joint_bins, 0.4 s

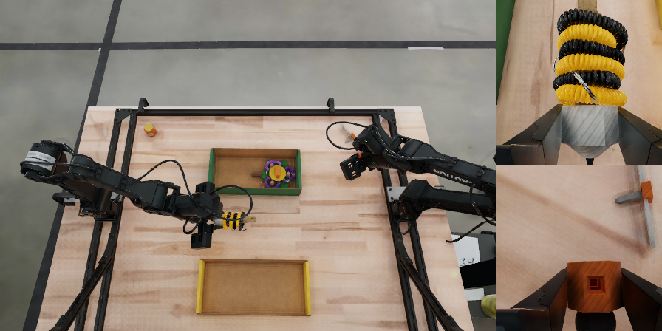R joints -41 52 24 -36 10 17, 158 -330 70, 41 22 -88, 47 -88 0, 36. L joints -8 89 39 -3 -5 -6, -42 102 70, 0 -62 -79, -100 1 0, 36. Camera -301 6 1047, 41 1 -91, 0 -100 -1

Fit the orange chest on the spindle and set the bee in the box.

186 196 194 123 120 117 0 128 128 128 128 128 128 0
